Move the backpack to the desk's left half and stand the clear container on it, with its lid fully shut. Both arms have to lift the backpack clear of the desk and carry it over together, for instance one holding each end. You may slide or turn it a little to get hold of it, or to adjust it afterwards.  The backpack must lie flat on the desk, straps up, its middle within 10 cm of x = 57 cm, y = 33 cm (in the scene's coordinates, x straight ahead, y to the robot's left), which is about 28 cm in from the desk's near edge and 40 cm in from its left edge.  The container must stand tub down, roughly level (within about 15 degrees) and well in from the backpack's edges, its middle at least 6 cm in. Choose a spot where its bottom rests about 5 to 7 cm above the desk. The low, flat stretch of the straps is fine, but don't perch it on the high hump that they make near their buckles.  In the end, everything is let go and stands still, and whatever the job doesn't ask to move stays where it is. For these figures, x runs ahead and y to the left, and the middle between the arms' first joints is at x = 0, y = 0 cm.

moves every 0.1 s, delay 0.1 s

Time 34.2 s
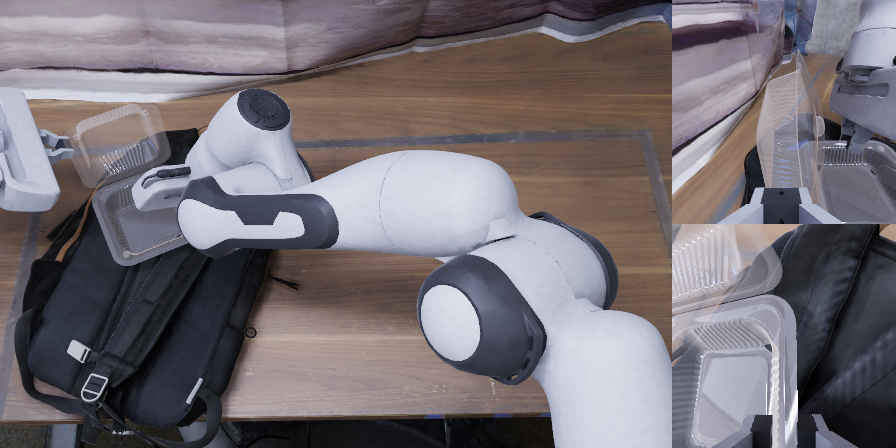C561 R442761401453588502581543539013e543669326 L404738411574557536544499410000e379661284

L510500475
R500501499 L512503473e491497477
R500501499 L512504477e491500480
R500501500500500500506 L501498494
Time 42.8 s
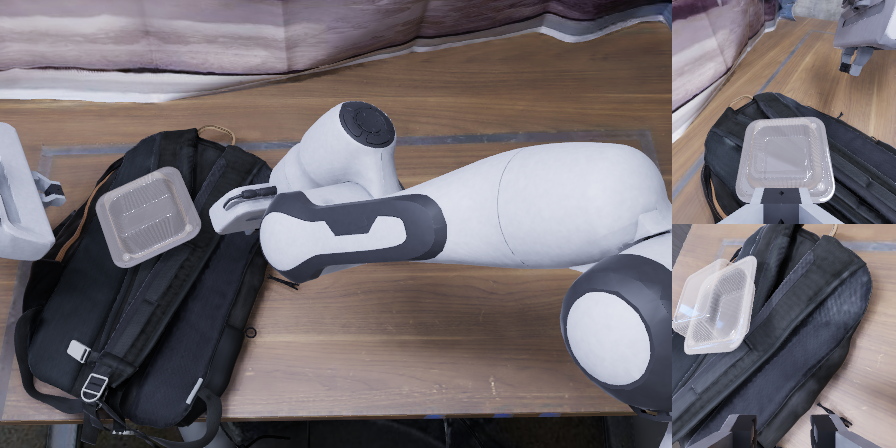C561 R473744383453588501581543539031e566639312 L407727386560574529544500410000e387640264

hold
hold
hold
hold
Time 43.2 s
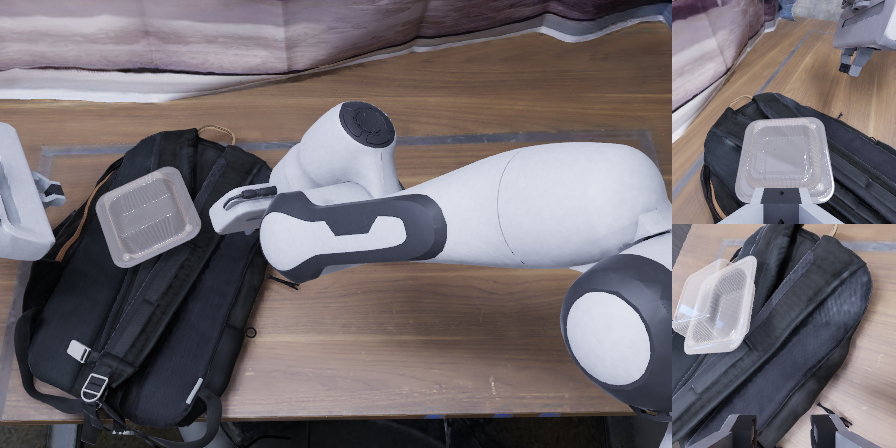C561 R473744383453588501581543539031e566639312 L407727386560574529544500410000e387640264

hold
hold
hold
hold
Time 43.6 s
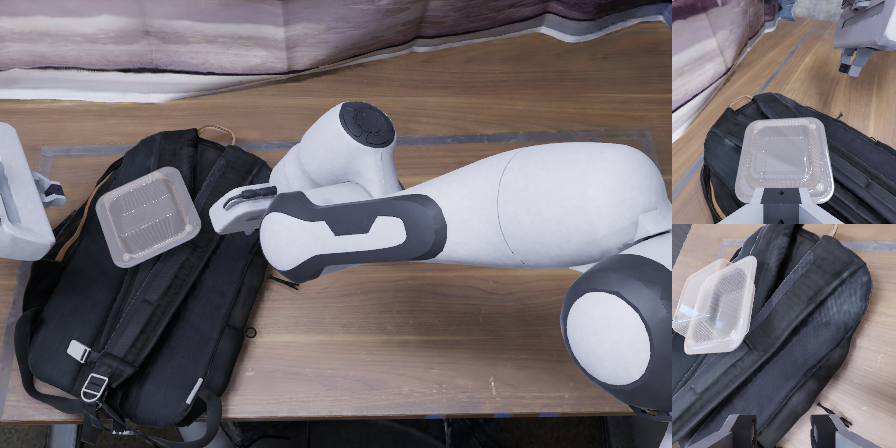C561 R473744383453588501581543539031e566639312 L408727386560574529544500410000e387640264

hold
hold
hold
hold
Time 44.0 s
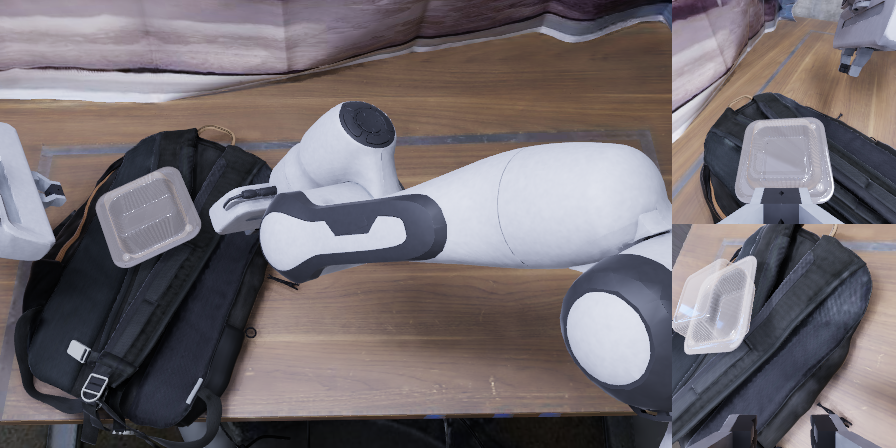C561 R473744383453588501581543539031e566639312 L408727386560574529544500410000e387640264

done
